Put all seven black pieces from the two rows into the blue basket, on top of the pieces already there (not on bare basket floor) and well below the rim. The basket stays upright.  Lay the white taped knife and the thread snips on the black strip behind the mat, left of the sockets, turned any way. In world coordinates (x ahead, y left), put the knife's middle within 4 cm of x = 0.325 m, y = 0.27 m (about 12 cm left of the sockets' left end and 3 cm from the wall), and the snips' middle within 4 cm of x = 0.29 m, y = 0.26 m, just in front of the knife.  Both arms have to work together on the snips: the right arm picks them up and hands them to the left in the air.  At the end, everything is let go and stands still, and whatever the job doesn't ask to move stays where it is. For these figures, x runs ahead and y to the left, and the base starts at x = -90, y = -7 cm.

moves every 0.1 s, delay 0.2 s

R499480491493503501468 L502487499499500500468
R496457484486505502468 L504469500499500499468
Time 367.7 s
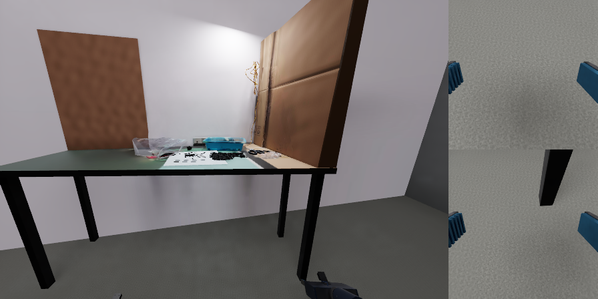C514 R602692376500568573600504497092e609647252 L391702365497567574600505500092e389651238 E500513

R494449484485505502486e510485541 L504465500499500499486
R495450483485506502500e511479546 L503466500499501499500
R497451482485506502500 L504466500499501499500
R495449483485506503500 L504465499499500499500
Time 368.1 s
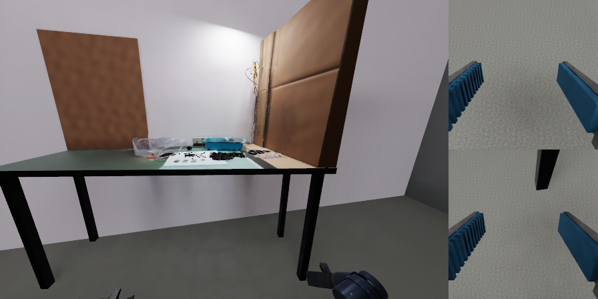C514 R601673367504584555599504487059e610642266 L393690364498570571600503499059e388651241 E500513

R493449484485505503500 L504465500499500499500
R493449484486505502500e492462549 L504466500499500499500
R494449483486506502500e492458544 L504466500499500499500
R495449482485505502500 L504465500499500499500
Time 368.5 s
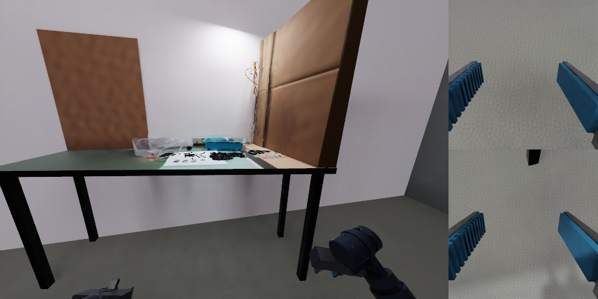C514 R600655360505593536597504478059e608630285 L394679362499572569600502499059e387650246 E500513

R494448482485505502500 L504465500499501499500
R493449483485505502500 L504465500499501499500
R493461488492505502464 L505469500499499499460
R496471491498505501464e523466506 L506473500499498498460
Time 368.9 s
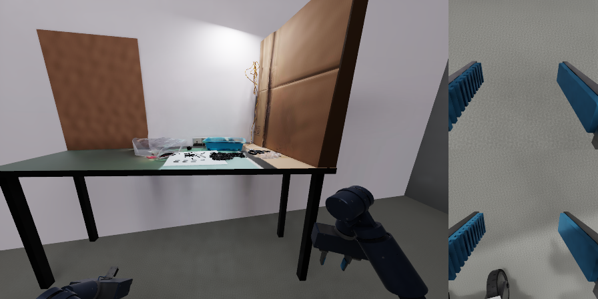C514 R597634352504599513595500468059e607612301 L396665361501575566600501499059e388649255 E500513

R494476494500505500483 L506474501500498498479
R492477494500505500500 L506474501500498498500e510479506
R492475494500505501500 L507472500499498498500
R493475494500505501500 L507472500499498498500
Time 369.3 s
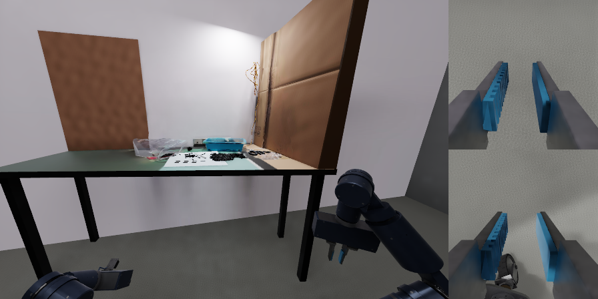C514 R595624348504600508591500460024e617598305 L399657360501577564600498501020e390646262 E500513

R492475494500505501500 L506472500
R492475494500505501500 L506472500500498498500
R492475494500505500500 L506472500499498498500
R492475494500505500500 L506472500499498498500
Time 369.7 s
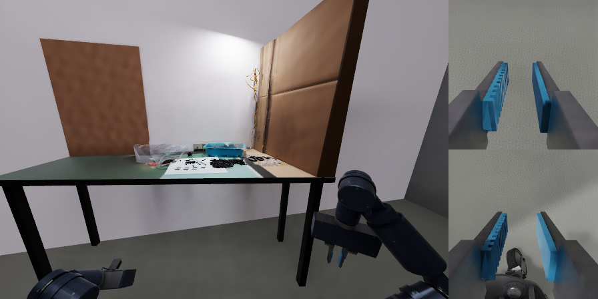C513 R593621347503600507588501452024e619595307 L403654360501579562600496504020e396643264 E500513

R492475494500505501500 L506472500500498498500
R492475494500505501500 L506473500500498498500
R492476494500505501500e505472500 L506473500499498498500
R492476494500505501500e506471500 L507472500499498498500e512474506
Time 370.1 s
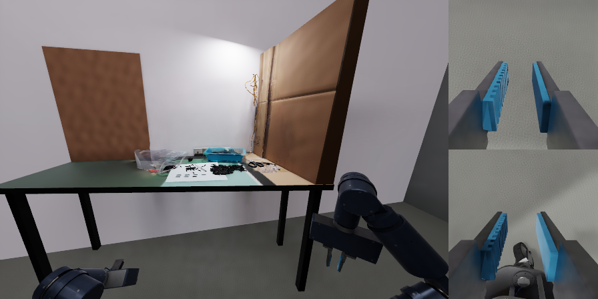C513 R596623346503600506584501445024e625596308 L411656359501580560599493508020e405644266 E500513

R493475494500505500500 L507472501500498498500e513474504
R493475494500505500500 L506472501500498498500
R492475494500506501500 L506472500499498498500
R492475494500506501500e505471500 L506473500499498498500
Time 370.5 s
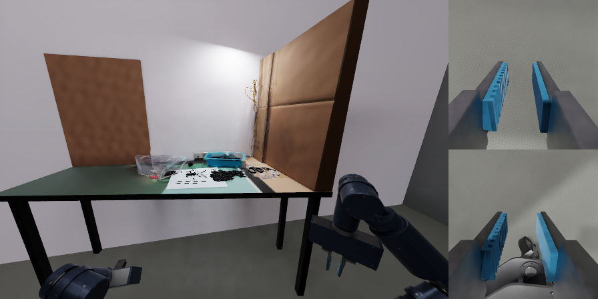C513 R589624341504600505578500437024e622596306 L409656357502582558599491511020e404643266 E500513

R492475493500505501500e507469500 L506473500499498498500
R492475493500505501500 L506472500499498498500
R492475494501505500500 L506472500500498498500
R492475494501505500500 L506473500500498498500
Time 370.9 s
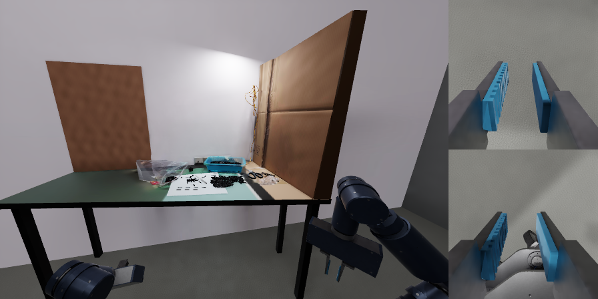C513 R586620339503600505571501429024e621591307 L412652357502584554598488514020e407638269 E500513

R492476494500505501500e504470500 L507473500499498498500
R492476494500505501500e506468500 L507473501499498498500
R492476493500505501500e503470500 L506472501500498498500e510471499
R492475494500505501500e502471500 L506472500500498498500e510471499
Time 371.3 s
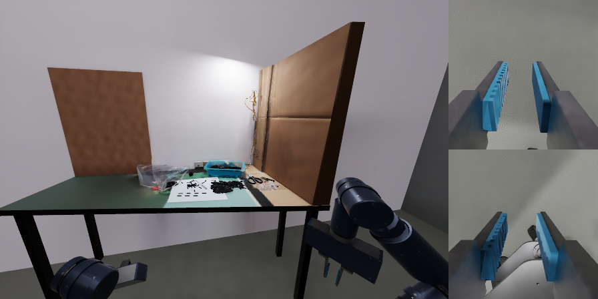C514 R585622336503600504566501425024e623593307 L417653355503585552598486517020e413639269 E500513

R493475494500505500500 L506473500499498498500
R492475494500505500500 L506473500499498498500
R492475494500505501500e502470500 L506473500500498498500
R492475494500505501500e493481502 L506473500500498498500
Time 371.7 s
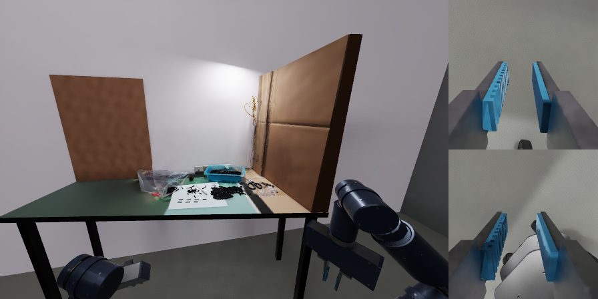C513 R580621331504600504557501418024e619593305 L418653353504587550597484520020e414638269 E500513

R492475494500505501500e490482502 L505473500499498498500
R491476493500505501500 L506473501499498498500
R492475493500505501500 L506472501500498498500
R492475494500505501500 L506473500500498498500
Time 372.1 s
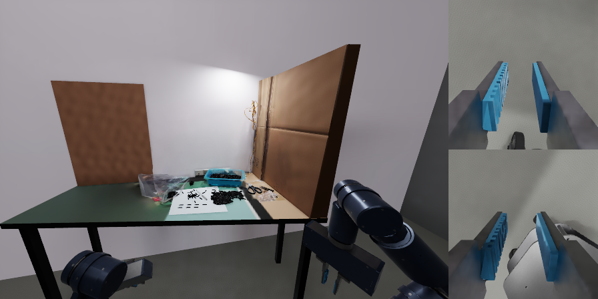C513 R579621327503600503551501414024e620593304 L422652350505588548596482523020e418637269 E500513

R492476494500505500500 L506474500499498498500
R492475494500505500500 L506473500499498498500e497474504
R492475494500505501500 L506473500499497497500e495474504
R492476494500505501500 L505473501499498498500
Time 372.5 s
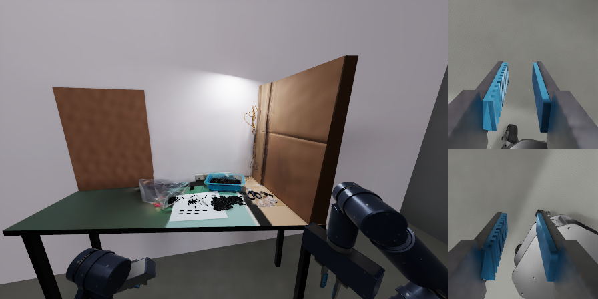C513 R575622328503600503544501410024e616594308 L423654352506589546594480527020e419637272 E500513

R492475493500505501500e502471501 L506473501500498498500
R492475493501505501500e503470501 L507473500500498498500
R493475494501506500500 L506473500499498498500
R493475494500506500500 L506473500499498498500e497474504
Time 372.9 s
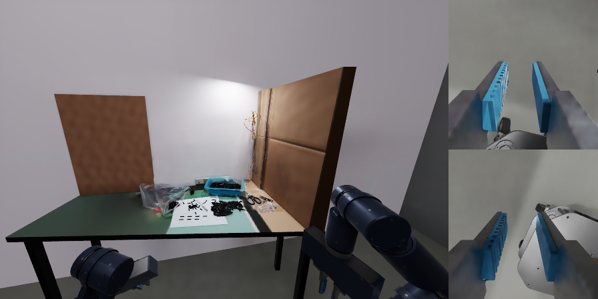C513 R570623322502600502533501406024e614594304 L425653352508590544593478528020e416636274 E500513

R492475494500505501500 L506473500500498498500e495475504
R492475493500505501500 L505473500500498498500
R492476493500505501500e500471501 L506473501499498498500
R492476494500505501500e502470501 L506473501499498498500
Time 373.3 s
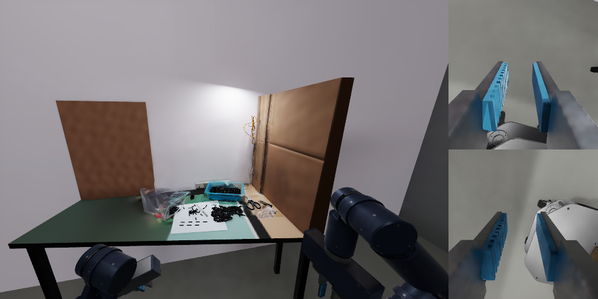C514 R569623327502600502524501403024e614595313 L429654356509591541591476534020e419636281 E500513

R493475494500505501500 L506473500499498498500
R492475494500505501500 L506474500499498498500e497479509
R491477493500505500500 L507475501500498498500e494477505
R492474493500505500500 L506473501500498498500
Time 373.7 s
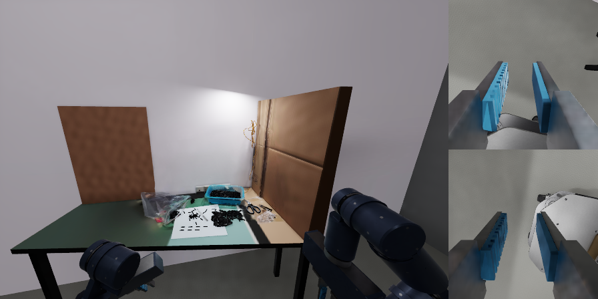C513 R567624321501600501517501401024e612595311 L432654352510592539590475537020e422635279 E500513

R492475494500505501500 L506473500499498498500
R492475494500505501500 L506473500499498498500
R493475493500505500500 L507473501500498498500e496473502
R493475493500505500500e500470501 L507473500500498498500e493474502
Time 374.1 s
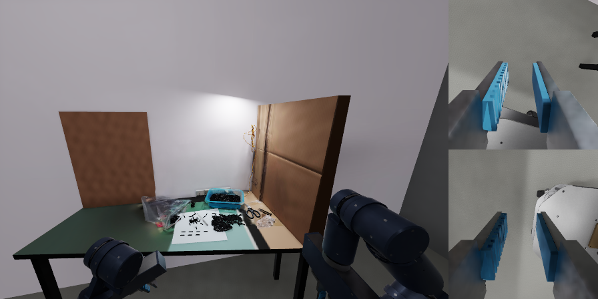C513 R563619316501600500507500400024e609592308 L435649349511593536588474540020e421631278 E500513

R492475494500505501500e501470501 L506473500499498498500
R492476494500505501500e501471500 L506473501499498498500
R495485496e501481500 L504483501
R497494499 L501493502e495494500
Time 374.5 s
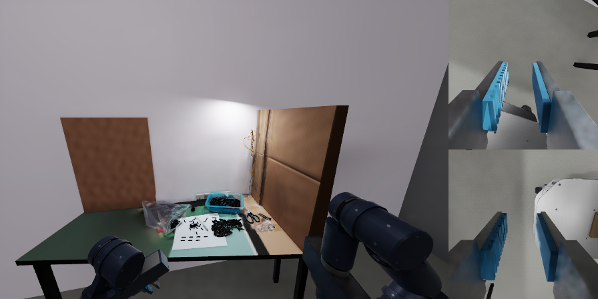C514 R561623311501600500499500400024e607596307 L437653346512593534586473543020e420635276 E500513

R498498500 L499497502e494499500
R499498500e503496500 L499497502
Re503496500 L500497503
R498499500 L500497503
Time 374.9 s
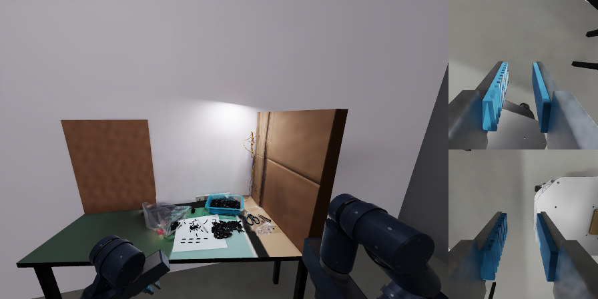C513 R560625314501600500499500400024e607596311 L438655348512593534585473545020e421635279 E500516

R498499500 L500497502
R499498500e503496500 L500497502
R499498500e503496500 L500498503
R498498500 L500497503
R498499500 L500497502
Re503496500 L500497502
R499498500e503495500 L500497502
R499498500 L500497503
R498499500e503496500 L500498503
R498499500e503496500 L499497502
R498498500 L499497502
R498498500 L500497503
R499498500e503496500 L500497503
Re503496500 L500497502
R498499500e503496500 L500498502
R498499500e503496500 L500498502
R499498500e503496500 L500497503
R499498500e503496500 L500497503
R498499500e503496500 L500497502
R498499500 L500497502 E500691
R498498500 L500497503 E500691
R499498500 L499498503 E500645
L499497502 E500575
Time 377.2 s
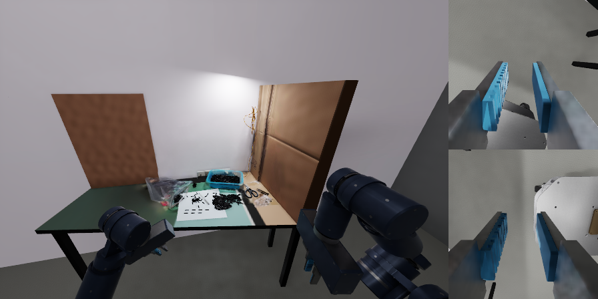C522 R560622311501600500498500400024e607594307 L438652345512593534586473544020e421632277 E500530

R498499500 L500497502 E500519
R498499500 L500498502
R498498500 L500497502
R499498501 L500497503 B505501499
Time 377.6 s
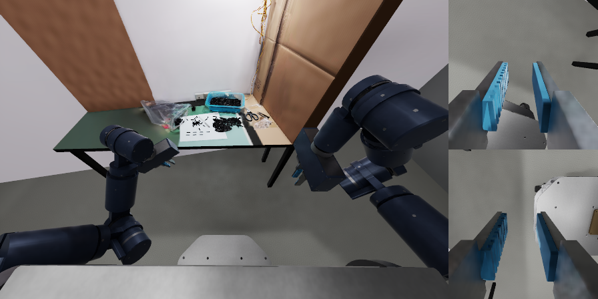C551 R562612308501600500498500400024e609584304 L440642343513593534586473543020e422623275 E500551

L500497503 B510503499
R498499500 L500497502 B514504500
R498499500 L500497502 B518505500
R498498500 L500497503 B519506500
R499498500 L499497503 B519506500
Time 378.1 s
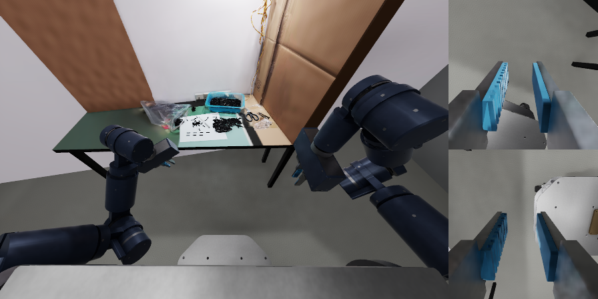C552 R562612308501600500498500400024e609584304 L440642344513593534586473543020e422623275 E500551

L499498502 B519507500
R498499500 L500498502 B519507500
R498499500 L500497502 B519507500
R499498500 L500497503 B520506501
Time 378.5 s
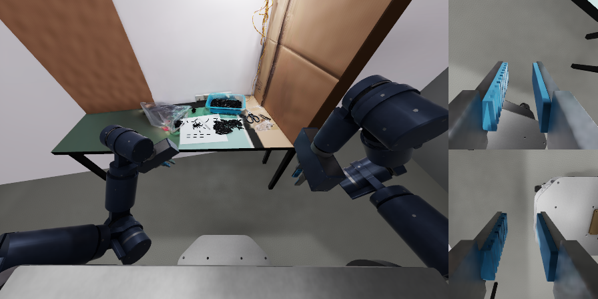C552 R562612307501600500498500400024e609584302 L440642342513593534586473544020e422623273 E500551

R499498500 L500497503 B520506501
R498498500 L500497502 B520506501
R498499500 L500497502 B520507500
L500497502 B519507500
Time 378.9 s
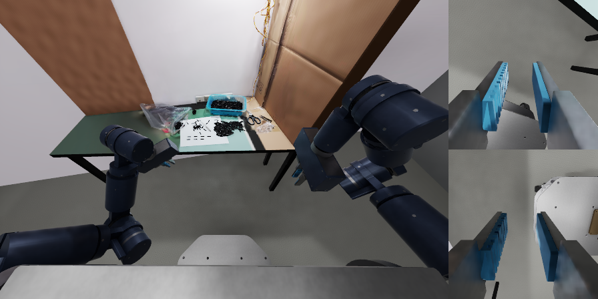C551 R563611306501600500498500400024e610582302 L441640341513593534586473543020e423621272 E500551

R499498500 L500497503 B519507500
R499498500 L499498503 B519507500
R498498500 L500498502 B519506500
R498499500 L500497502 B519506501
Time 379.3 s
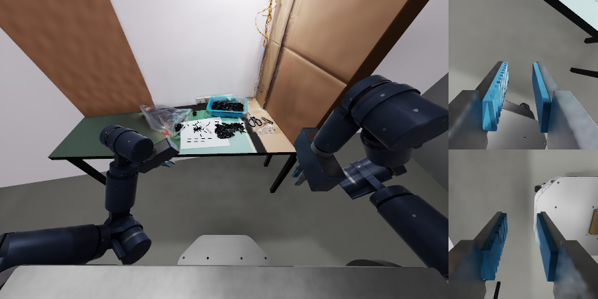C551 R560613308501600500498500400024e607584304 L437642343513593534586473544020e420623274 E500551

R498499500 L500497502 B519506501
R498498500 L500497503 B520507501
R499498500 L500497503 B520507500
L500497502 B520507500
